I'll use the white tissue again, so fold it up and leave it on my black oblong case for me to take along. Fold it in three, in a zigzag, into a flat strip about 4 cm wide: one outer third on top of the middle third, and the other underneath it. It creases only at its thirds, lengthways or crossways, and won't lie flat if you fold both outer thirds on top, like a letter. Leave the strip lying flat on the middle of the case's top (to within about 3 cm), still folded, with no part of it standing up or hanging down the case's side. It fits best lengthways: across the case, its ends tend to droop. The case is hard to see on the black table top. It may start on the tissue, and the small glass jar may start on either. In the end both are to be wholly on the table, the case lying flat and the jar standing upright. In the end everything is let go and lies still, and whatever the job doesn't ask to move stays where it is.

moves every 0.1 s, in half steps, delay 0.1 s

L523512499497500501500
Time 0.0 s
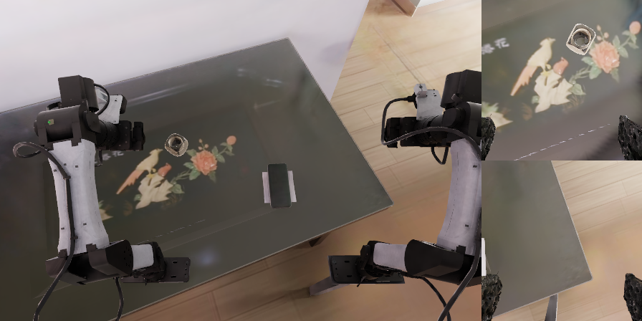C562 R600660352499588548600501501094 L424662351502590544600497500094

L548526500493500501500
L592548496488498500500
L619560496486494501500
L630564493486490501500
L626562495487482502500
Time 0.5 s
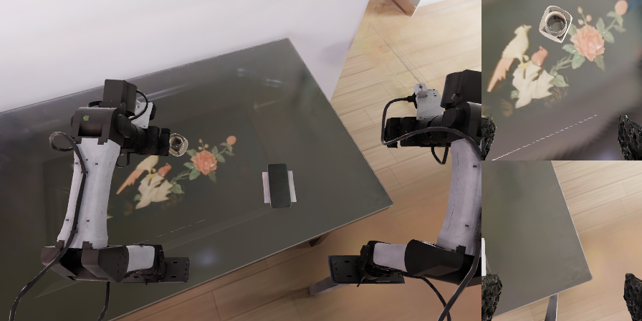C562 R600660352499588548600501501094 L438670350505593536600497495094

L623568502487478502500
L625576506485478503500
L628578505482478504500
L631576504483480502500
L631574504485480503500
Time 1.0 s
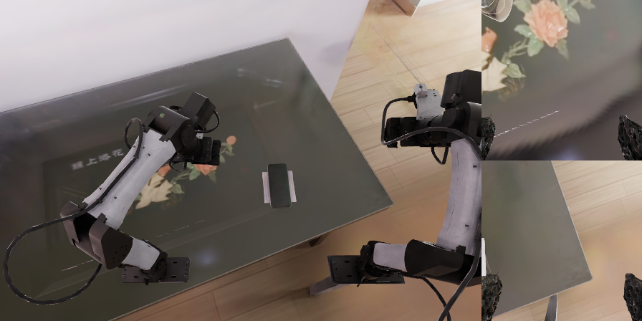C562 R600660352499588548600501501094 L468684349503597524600498496094

L636564507488482500500
L640556507489484499500
L641558506487486499500
L642562499482488499500
L644568493480488498500
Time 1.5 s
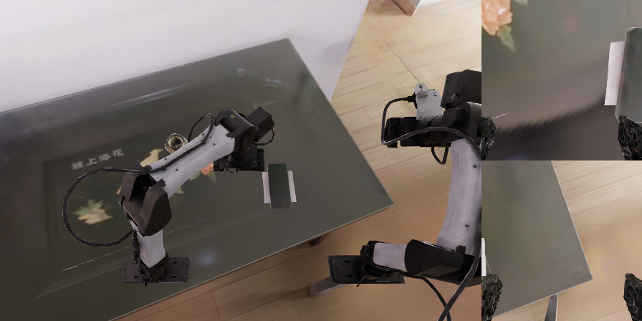C562 R600660352499588548600501501094 L499702350498599512600502501094

L630562488479490497500
L615558479477492501500
L575540476477494503500
L542528471480494507500
L505514466481496510500
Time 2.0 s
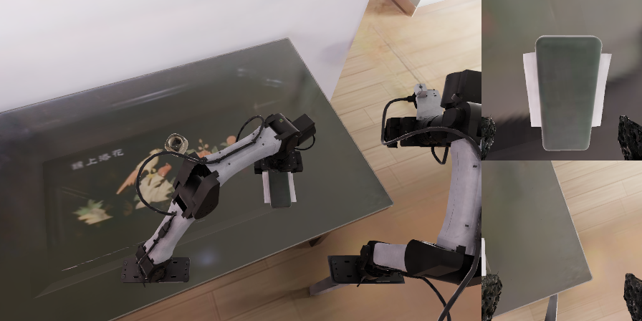C562 R600660352499588548600501501094 L527715353503600507600497505094

L490504469485498510500
L483502470487498511500
L483504472487500511500
L485504473488500509500
L485504473488502509500
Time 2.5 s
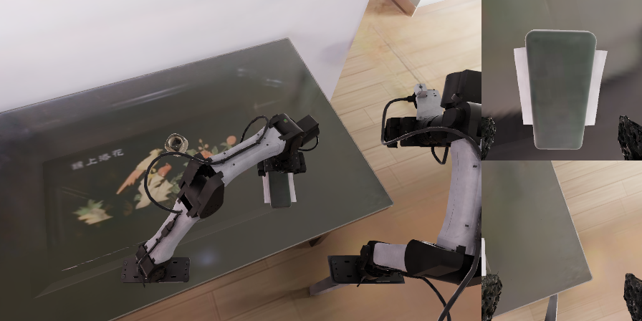C562 R600660352499588548600501501094 L528715352503600504600497507094

L486506476488502509500
L488506480492500507500
L492504489495500504500
L494502494
L495502497
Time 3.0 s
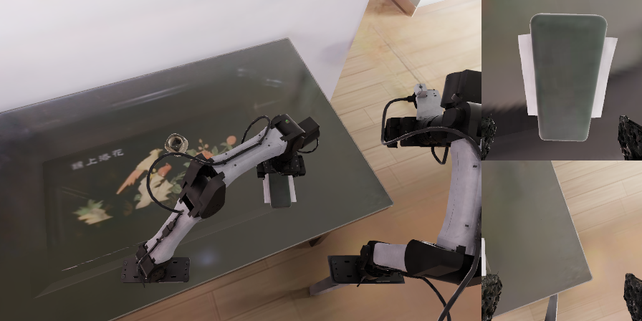C562 R600660352499588548600501501094 L527715349500600500600500506094

L497502498
hold
hold
hold
hold
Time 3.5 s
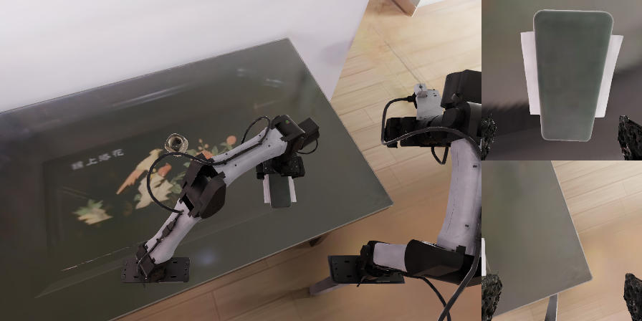C562 R600660352499588548600501501094 L526716349498600499600502506094

L501496503
L503494504
L503494504
L504492505
L504494505
L504494505
L503494504
L503494504
L503494504
L514518503
L523536504502502497500
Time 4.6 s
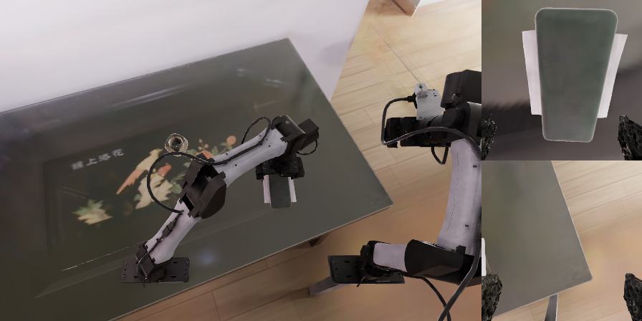C562 R600660352499588548600501501094 L526717348498600498600502506094

L523540504
L520550502
L513558501
L509566500498502503500
L507558499
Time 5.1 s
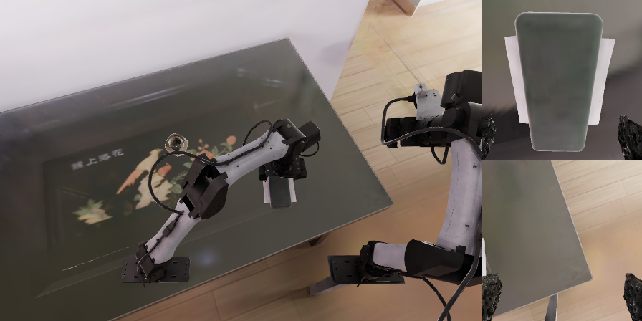C562 R600660352499588548600501501094 L529720349501600500600499506094

L509552500
L507552499
L503556499
L501556498
L501556498
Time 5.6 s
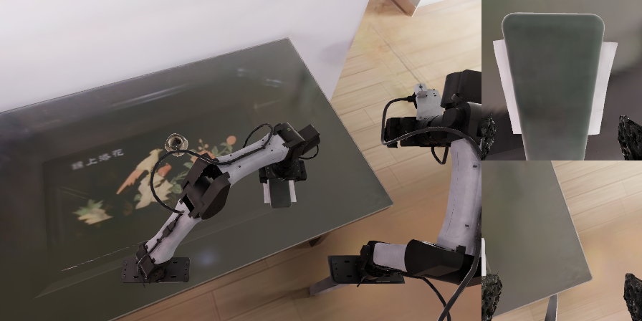C562 R600660352499588548600501501094 L529724349502600501600498505094

L501556498497502505500
L499552497497502505500
L499546497497500505500
L501540498497500505500
L501536498
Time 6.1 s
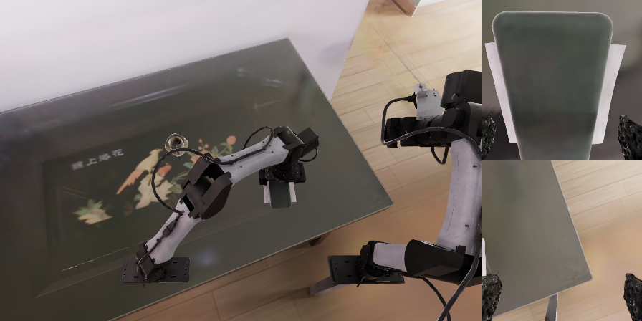C562 R600660352499588548600501501094 L529727349502600501600498505094

L499536497497502505500
L499536497497502505500
L497532496497500505500
L497522496
L499510497
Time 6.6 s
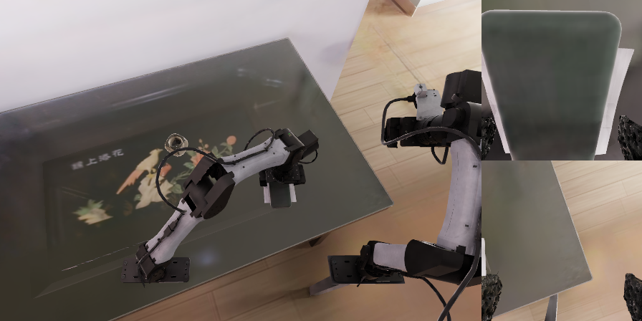C562 R600660352499588548600501501094 L530731349500600500600500505094

hold
hold
hold
hold
hold
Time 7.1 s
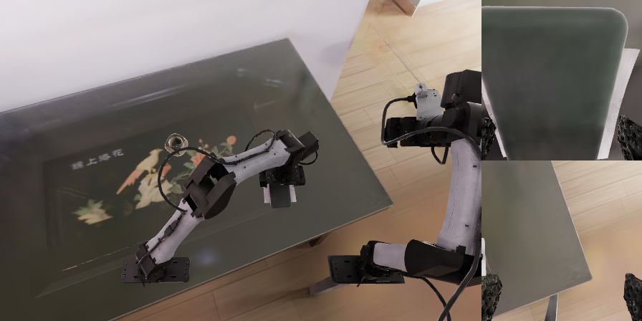C562 R600660352499588548600501501094 L530731349500600500600500505094

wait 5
L500498500500502500465
L500498500500502500465
L500498500500500500481
L500498500500500500492
L500498500500500500492
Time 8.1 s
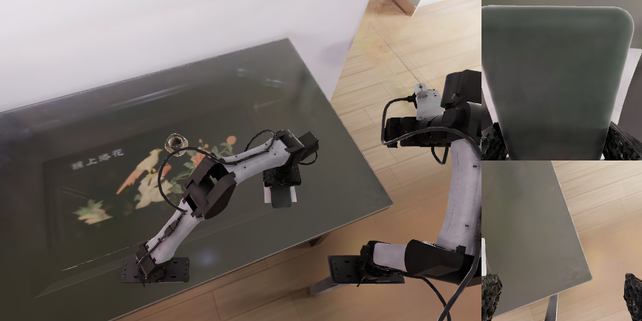C562 R600660352499588548600501501094 L530731349500600500600500505067

L500498500500500500492
hold
hold
hold
hold
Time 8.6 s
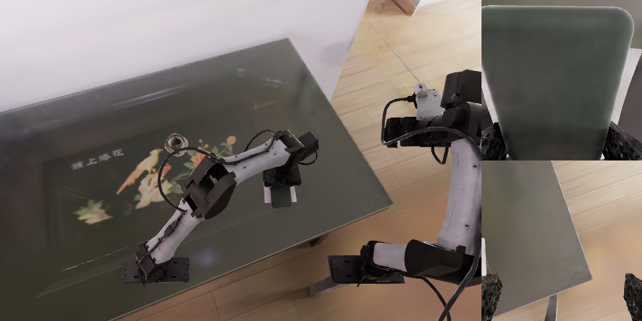C562 R600660352499588548600501501094 L530731349500600500600500505067

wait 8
L494472499
L490444497
L481436494500512500490
L474432493501524498490
L463444488501538498490
L455448486502548497490
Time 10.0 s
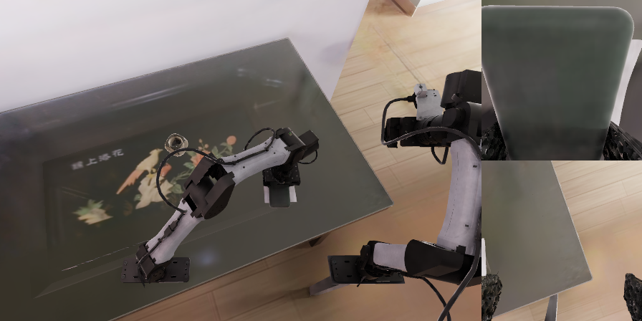C562 R600660352499588548600501501094 L528729348498600499600502500067

L451456486502554497490
L456462489504558493490
L463466497505558491490
L466466504507558488490
L467466509508558486490
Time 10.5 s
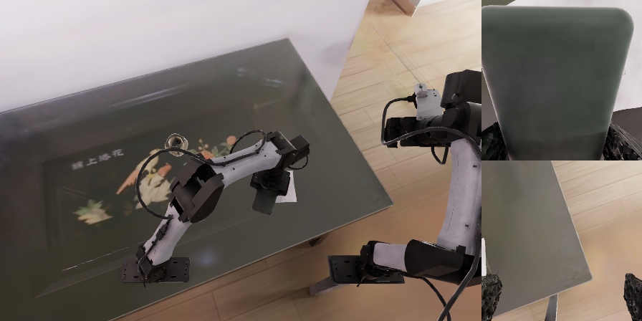C562 R600660352499588548600501501094 L518726341494600495595504468067

L466468508508558486490
L468468507508558486490
L468470507508558486490
L468472505508558486490
L468472505508558486490
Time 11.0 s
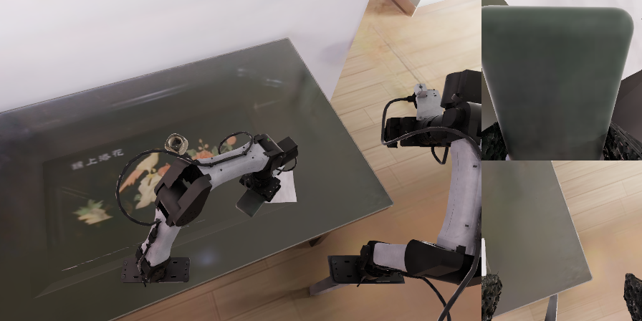C562 R600660352499588548600501501094 L510725339494600495579502439067

L468472505507558488490
L468474505508558486490
L466476504507558488490
L464476503507560488490
L468476505507560488490
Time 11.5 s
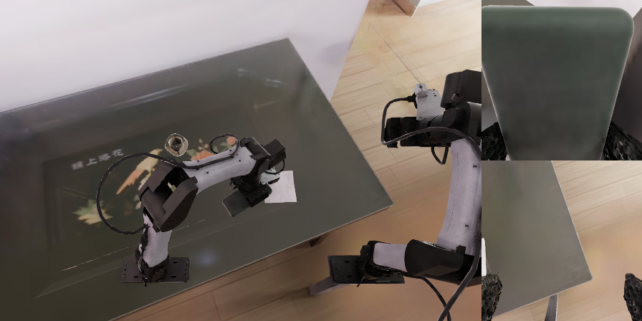C562 R600660352499588548600501501094 L502725336494600495554499416067

L466478504507560488490
L465478501507558488490
L465480501507558488490
L467490502507554488490
L473502503507548488490
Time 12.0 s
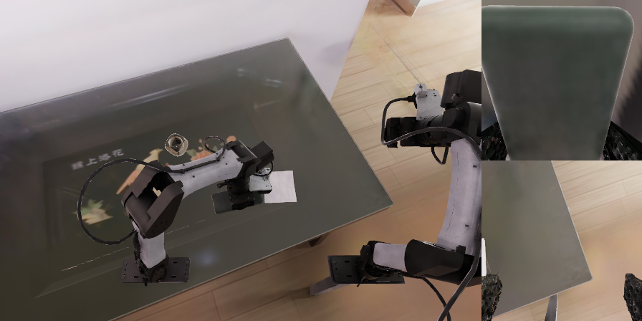C562 R600660352499588548600501501094 L494724333495600495523497403067

L483502506506534490490
L494506510508520491490
L501506514509512489490
L499510513509506489490
L498508512508504491490
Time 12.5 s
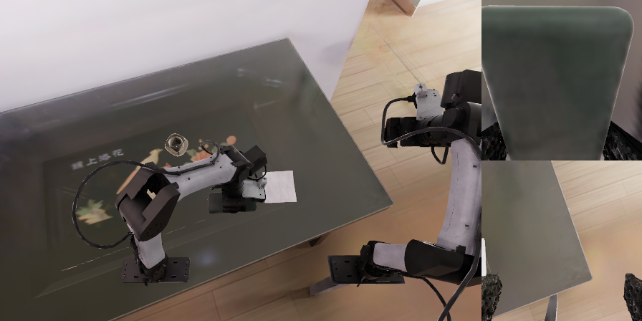C562 R600660352499588548600501501094 L491728332495600495507496400067

L498506515508502491490
L500504516508500491490
L498506515508500491490
L498506512507500492490
L498502512507500492490
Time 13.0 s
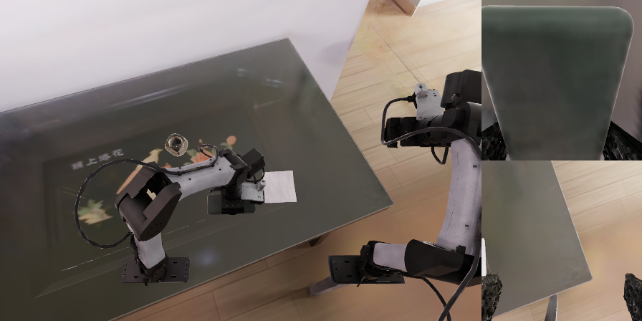C562 R600660352499588548600501501094 L490731332496600496506496400067

L501496514507500492490
L501494514507500492490
L498494512506500494490
L499494511506500494490
L497492510506500494490
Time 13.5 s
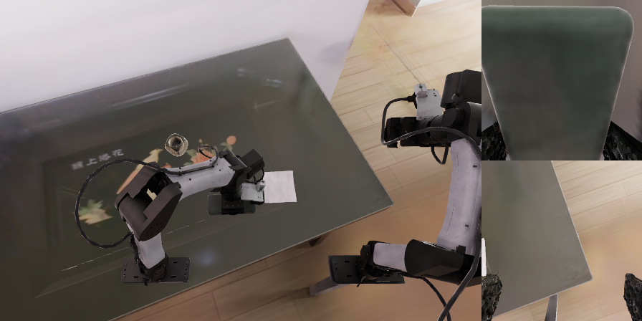C562 R600660352499588548600501501094 L490732332497600497506497400067

L497492510505500496490
L500494509
L503494506
L503494502
L502494501
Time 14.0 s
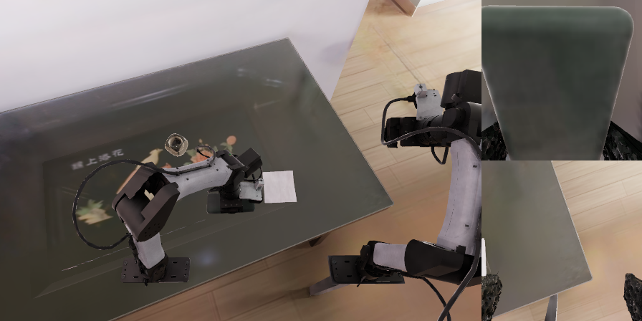C562 R600660352499588548600501501094 L489732333499600498506498400067

L502496501
hold
hold
hold
L500500500500502500528
L500500500500500500528
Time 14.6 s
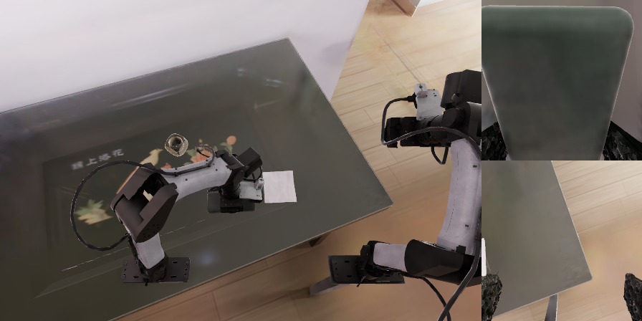C562 R600660352499588548600501501094 L490731333499600499506499400071

L500500500500500500519
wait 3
L500490500
L500482500
L500464500
L500448500
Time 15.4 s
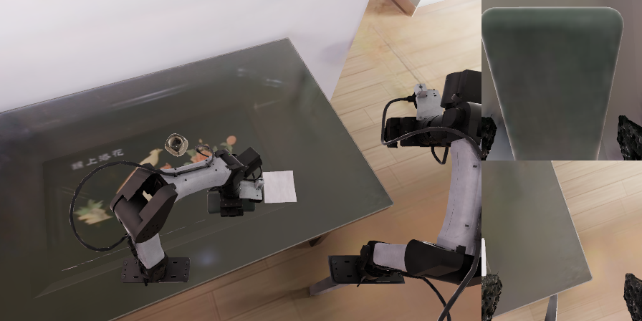C562 R600660352499588548600501501094 L490731334500600499506499400093

L502430501
L501422498
L533440519495500504500
L566462542495500504500
L596488563495500504500
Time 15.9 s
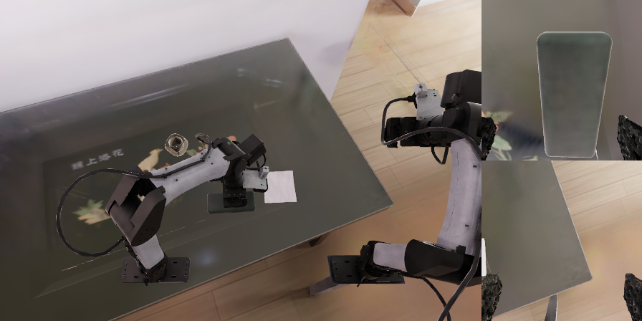C562 R600660352499588548600501501094 L495716339505600504506504400093

L608516565491500509500
L610522562490500510500
L611518564492498507500
L591532551493496505500
L568550534493496505500
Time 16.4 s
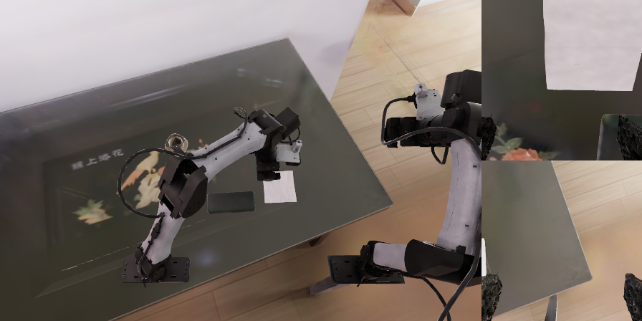C562 R600660352499588548600501501094 L521713359509599508505508400093

L536560509492496507500
L524558498493498505500
L512546491494498503500
L511538492494498503500
L509538491494498503500
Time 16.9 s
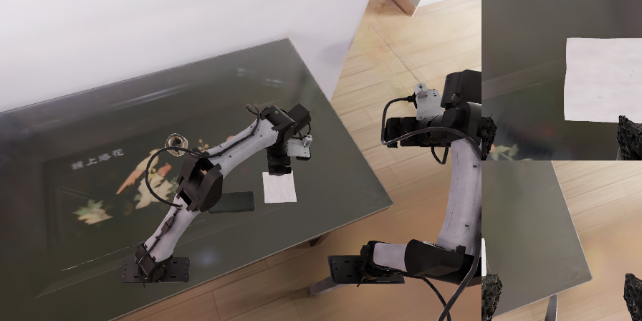C562 R600660352499588548600501501094 L528717363510599509505508400093

L509536491494498503500
L509536491494498503500
L509536491494498503500
L509534491494498503500
L508524493
L506508497
L504496500
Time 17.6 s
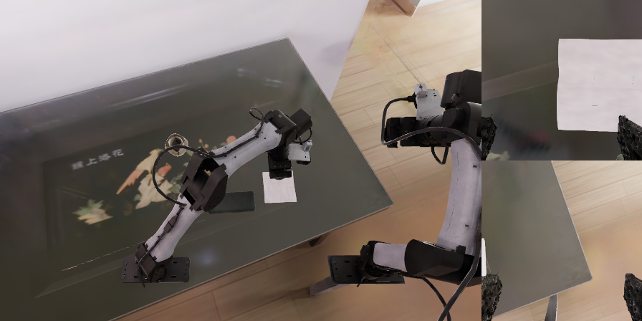C562 R600660352499588548600501501094 L528722362506600506506505400093

L505492503
L505492503
L503492502
L503494502
hold
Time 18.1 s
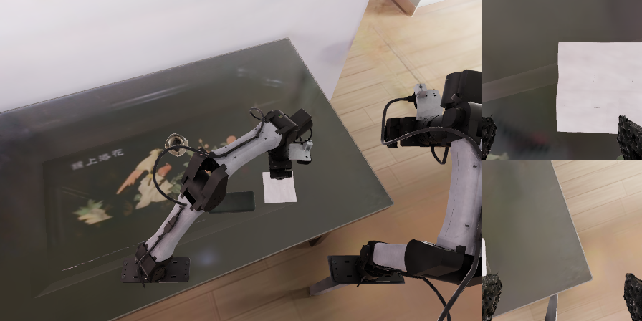C562 R600660352499588548600501501094 L528722362507600506506505400093

hold
hold
hold
hold
L499504502500500500460
L500510500499500502460
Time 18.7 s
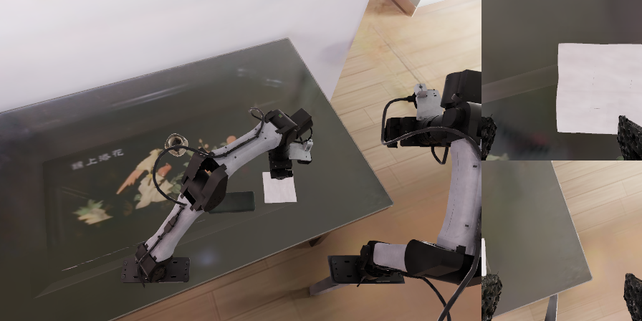C562 R600660352499588548600501501094 L529722362508600506506505400093

L500512500499500502460
L498518499500500504475
L498524499499500506485
L498526499
L498530499499500506500
